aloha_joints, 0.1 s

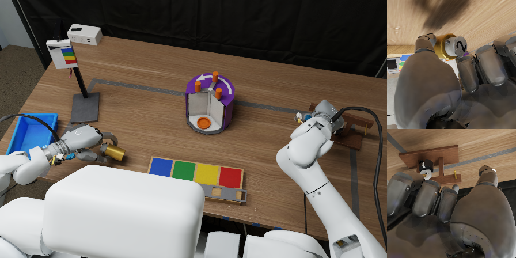R joints -44 -48 -22 -127 -34 -79 29, 586 -338 181, 43 26 -86, -53 85 -1, 53, tips -26 -125 246, -23 -191 247, -3 -139 141, 17 -141 135, 35 -148 125. L joints 79 64 5 -88 40 -35 22, 428 285 55, 24 -38 -89, 93 -18 33, 37, tips -62 142 224, -62 192 226, -30 149 127, -9 151 124, 10 157 116. Camera -168 -104 1093, 58 10 -81, 17 -98 0
[1.374, 1.114, 0.082, -1.544, 0.693, -0.615, 0.391, 0.39, -0.062, 0.142, 0.224, -0.062, 0.192, 0.226, -0.030, 0.149, 0.127, -0.009, 0.151, 0.124, 0.010, 0.157, 0.116, -0.766, -0.832, -0.381, -2.219, -0.587, -1.372, 0.507, 0.55, -0.026, -0.125, 0.246, -0.023, -0.191, 0.247, -0.003, -0.139, 0.141, 0.017, -0.141, 0.135, 0.035, -0.148, 0.125]

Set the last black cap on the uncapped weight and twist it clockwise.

[1.307, 1.123, 0.111, -1.543, 0.783, -0.641, 0.427, 0.00, -0.062, 0.142, 0.224, -0.062, 0.192, 0.226, -0.030, 0.149, 0.127, -0.009, 0.151, 0.124, 0.010, 0.157, 0.116, -0.881, -0.722, -0.258, -2.187, -0.651, -1.325, 0.446, 0.55, -0.026, -0.125, 0.246, -0.023, -0.191, 0.247, -0.003, -0.139, 0.141, 0.017, -0.141, 0.135, 0.035, -0.148, 0.125]
